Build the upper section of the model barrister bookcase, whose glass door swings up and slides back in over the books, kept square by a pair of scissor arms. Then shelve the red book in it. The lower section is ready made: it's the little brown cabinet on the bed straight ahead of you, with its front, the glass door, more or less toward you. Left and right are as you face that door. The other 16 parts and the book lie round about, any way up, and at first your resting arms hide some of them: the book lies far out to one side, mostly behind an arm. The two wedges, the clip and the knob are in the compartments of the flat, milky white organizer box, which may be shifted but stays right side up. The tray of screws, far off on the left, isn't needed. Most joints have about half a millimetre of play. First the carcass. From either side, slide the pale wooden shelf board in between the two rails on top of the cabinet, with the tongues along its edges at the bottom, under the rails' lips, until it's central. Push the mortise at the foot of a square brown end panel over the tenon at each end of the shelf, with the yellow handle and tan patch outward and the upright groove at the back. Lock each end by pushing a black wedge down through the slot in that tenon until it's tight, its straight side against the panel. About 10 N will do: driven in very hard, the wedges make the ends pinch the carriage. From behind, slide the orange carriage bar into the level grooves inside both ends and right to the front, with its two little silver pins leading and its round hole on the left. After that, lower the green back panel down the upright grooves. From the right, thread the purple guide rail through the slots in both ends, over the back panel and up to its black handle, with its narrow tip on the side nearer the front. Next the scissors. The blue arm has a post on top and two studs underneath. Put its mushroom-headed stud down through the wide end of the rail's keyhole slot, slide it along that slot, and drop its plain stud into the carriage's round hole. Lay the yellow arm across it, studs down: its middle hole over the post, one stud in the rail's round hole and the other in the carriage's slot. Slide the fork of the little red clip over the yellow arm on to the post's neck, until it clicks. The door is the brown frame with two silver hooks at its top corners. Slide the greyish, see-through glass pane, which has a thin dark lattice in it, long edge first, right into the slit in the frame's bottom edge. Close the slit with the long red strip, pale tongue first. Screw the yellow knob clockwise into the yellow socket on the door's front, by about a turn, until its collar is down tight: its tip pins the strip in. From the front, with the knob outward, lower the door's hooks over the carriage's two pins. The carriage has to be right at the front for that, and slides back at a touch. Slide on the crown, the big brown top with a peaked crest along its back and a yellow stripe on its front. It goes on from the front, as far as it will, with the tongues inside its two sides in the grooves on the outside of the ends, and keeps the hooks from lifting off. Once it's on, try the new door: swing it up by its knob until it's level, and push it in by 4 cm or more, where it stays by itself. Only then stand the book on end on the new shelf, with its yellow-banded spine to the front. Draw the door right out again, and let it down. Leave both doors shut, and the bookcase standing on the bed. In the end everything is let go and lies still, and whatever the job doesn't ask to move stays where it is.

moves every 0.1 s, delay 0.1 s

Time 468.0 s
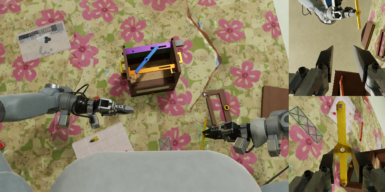C576 R556752277413549496454421541026e642637236 L492742298600501491498599488029e393658274

R466487510504496511490
R466487511505496511490 Le497501496
R466486512505496511490 Le497501496
R467486512505496512490
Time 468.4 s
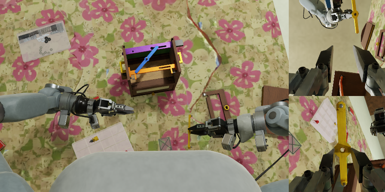C576 R542747280407535492465413534026e639645241 L492742298600502491497599488029e393658274

R466487512505497512490
R466488511505497511490e488516523
R467487511505497511490e487514526
R467489509505496511490
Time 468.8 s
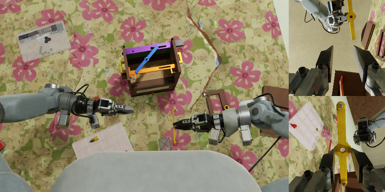C576 R528742283403519489478406527026e635653248 L492742298600501491498599488029e393658273

R467490509505497511490
R469491509504497510490
R481494507503498506490
R485495507503499505490e490504519
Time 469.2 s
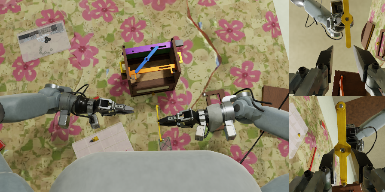C576 R515739285401506484490403521026e628661256 L492742298600501491498599488029e393658273

R485495507503499506490e488503521
R484496503502498506490
R488497503502499504490
R491497504501500503490
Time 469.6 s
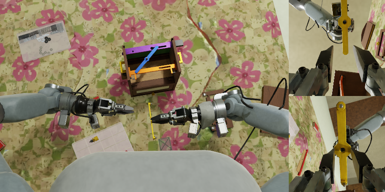C576 R509738287401500483497402517026e624663262 L492742298600501491498599488029e393658273

R492497503501500503490e492500514
R493497503501499503490e492498515
R494498501501498502490
R495497503501500503490
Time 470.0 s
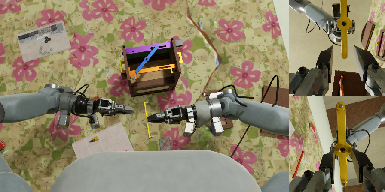C576 R506737288402497482500401516026e621664266 L492742298600501491498599488029e393658273

R494497502501500503490
R496498501e495498511
R498498501e497496510
hold
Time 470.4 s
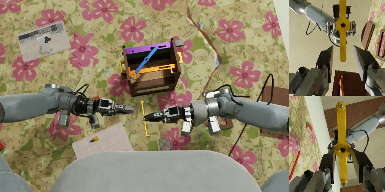C576 R503737288402494482503401515026e619665268 L492742298600501491498599488029e393658273

R501498501
R500497501
R500497502
R500497502
R500497501
R500497501
R500497501
R500497501
R500497501
R500498501
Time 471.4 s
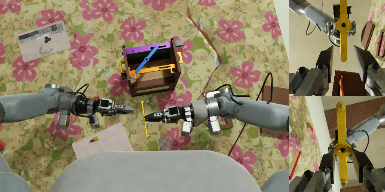C576 R504737288402494481503401515026e618664269 L492742298600501491498599488029e393658273

hold
hold
hold
L508500498
L514500497500499501500
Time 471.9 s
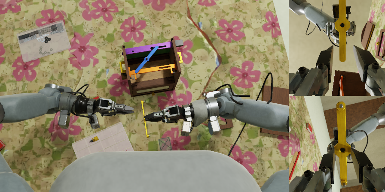C576 R504737288402494481503401515026e618664269 L492742298600502491497599488029e393658273

L516498496
L513497497
L510499499
L510499499
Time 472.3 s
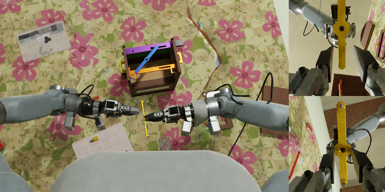C576 R504737288402494481503401515026e618664269 L497742297600503492496599488029e393659274

L509499499
L508499499
L507499499
L508499500
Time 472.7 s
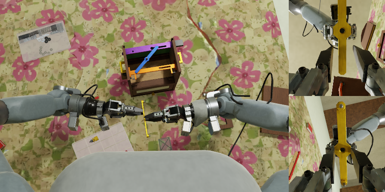C576 R504737288402494481503401515026e618664269 L500742296600503492496599488029e394659274

L506499500
L503499500
hold
L501500500500500500470
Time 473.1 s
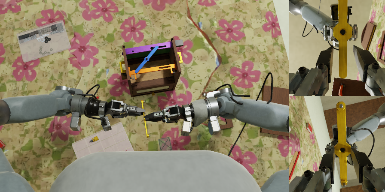C576 R504737288402494481503401515026e618664269 L502742296600502492497599488029e394659274

L501500500500500500470
L501499500500500499481
L500500500500500500489
L500500500500500500489
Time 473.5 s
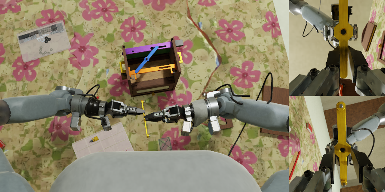C576 R504737288402494481503401515026e618664269 L502742296600502492497599488012e394660274

L500500500500500500489
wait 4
R500499500500500500514
R500499500500500500514
R500499500500500500512
hold
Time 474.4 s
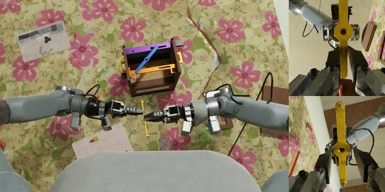C576 R504737289402494481503401515036e618664269 L502742296600502492497599488012e394660274

hold
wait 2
R512501501 L500499505498499503490
R523501503 L500498510496499507490
R534503506500502498500 L499494516495498510490
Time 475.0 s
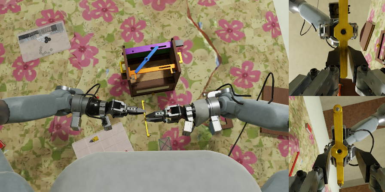C576 R506736289402493481504401515038e619663268 L502742297600506493493599485012e393658274

R537503506500503497500 L500493519494497512490
R525503503500502498500 L500493512496499508490
R524501506500504496540e511484497 L501493510496499507490e498479509
R529497509501506494540e517476493 L500496512494498510490e499475511
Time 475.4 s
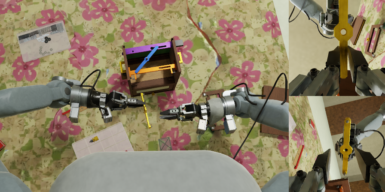C576 R518736292401496485502401515044e624659265 L501741303598519495480595477012e390650275

R536498509501506492540 L499495513495499510490
R533496510500507493533 L499494514495498509490
R532495511500507493522 L499495514495498510490
R532495511500507493511 L499494514495498510490
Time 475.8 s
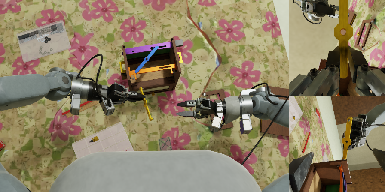C576 R531735297400506495493401514095e631649261 L500740309594533496468589468012e389641279

R532494513501507493500 L500494515495498510490e504474511
R532494514501507493500 L499495514495498510490e506474512
R532493515501508494500 L500496513496498511490
R532493514501508494500 L500496514496497510490
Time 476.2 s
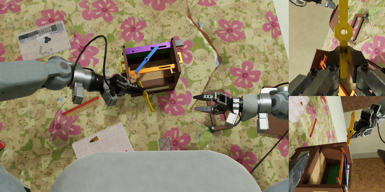C576 R545733302402516506485402514101e637641253 L499738314588546496456580459012e390632282

R532494514500507493500 L501495514495498510490
R532493514500507493500 L500496514495498510490
R532492516501508494500 L500496516496497510490
R532493515501508494500 L500497515496497511490
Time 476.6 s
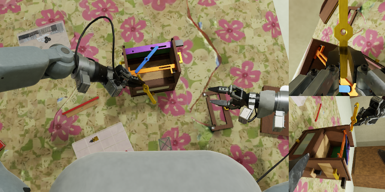C576 R558730309405525517477404515101e641633246 L498736320581559496448569450012e392624286

R531493515501508493500 L500496515496497510490
R518495508501504496500 L500495518495496512490
R504498502 L499498521494495515490
L500496525494495515490
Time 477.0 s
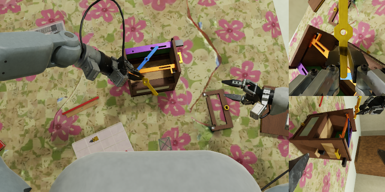C576 R568728314409531526472405516101e643629240 L497735325570571495440554440012e398617290

L499496526494495516490e520487512
L498497527495494516490e521490512
L502495528496493514490
L500497528496494515490
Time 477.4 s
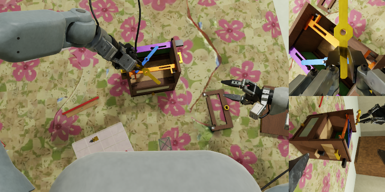C576 R567727314408531525472405516101e643629240 L496734334552585491436532430012e407611296

L499498528495494516490
L501498520498496509490
L501499518499496507490
Re500496504 L497503516497495509490
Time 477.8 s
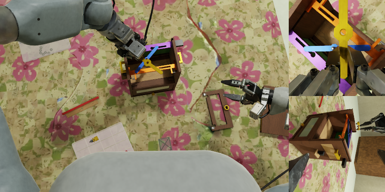C576 R567728314408531525472405516101e643629240 L496733341537592488437516424012e418608302

Re500496505 L501503516498496509490
L500502512499497506490
L500503508499498505490e507509503
L499506506499497505490e506512503
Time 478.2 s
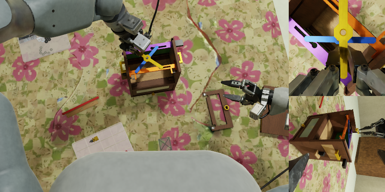C576 R567728313408531525472405516101e643628241 L495733345527595487439506421012e425608305

L502506506498497504490
L501505505498498505490
L501505507499498505490
L500505506499498505490
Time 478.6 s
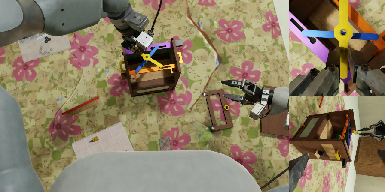C576 R567728314408531525472405516101e643628242 L495735347521597485442500419012e429612306

L499504504499498503490e501511501
L499502503e496509500
hold
hold
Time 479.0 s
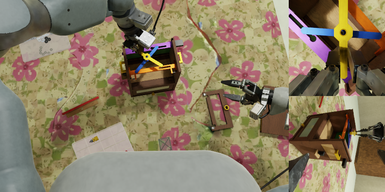C576 R567728314408531525472405516101e643628242 L495736348518597484443497418012e431614307

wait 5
L500503500
L500507500
L500508500
L500507500
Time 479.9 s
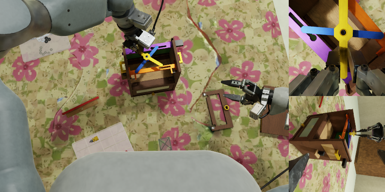C576 R567728314408531525472405516101e643628242 L495738348518597484444497417012e431616307

L500506500e496510499
L500506500e495511499
L502504499
L502503500
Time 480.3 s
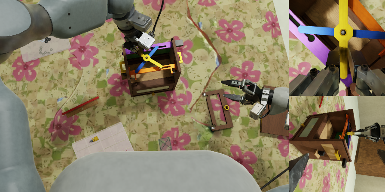C576 R567728314408531525472405516101e643628242 L495740348518597484443497418012e430619307

L500503500
L500503500
L501503500
L501504500e496509499
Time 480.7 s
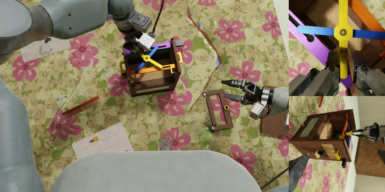C576 R567728314408531525472405516101e643628242 L495741348518597484444497417012e430620307

L501505500e496511499
L501505499
L500503500
hold
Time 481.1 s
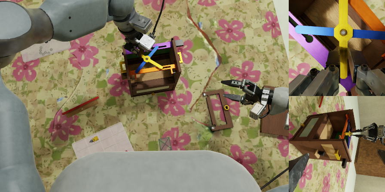C576 R567728314408531525472405516101e643628242 L495742348518597484444497417012e429623306

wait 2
L500501500500500500514
L500501500500500500508
L500501500500500500506
hold
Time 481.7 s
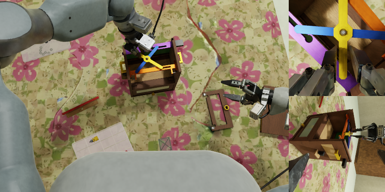C576 R567728314408531525472405516101e643628242 L495743348518597484444497417020e429623306

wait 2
L498489502
L496477503
L493467495
L492465485
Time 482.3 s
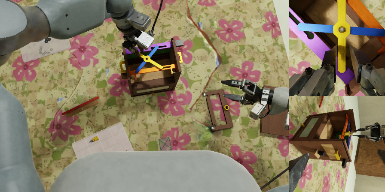C576 R567728314408531525472405516101e643628242 L494738348518597484444497417020e427620306

L493475471e469485489
L494484464e469492488
L496489459
L499492474
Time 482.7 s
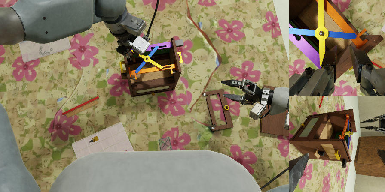C576 R567728314408531525472405516101e643628242 L490729338518597484444497417020e416614302

L498496475500500500500
L495499469
L493500461
L496500473e484503491
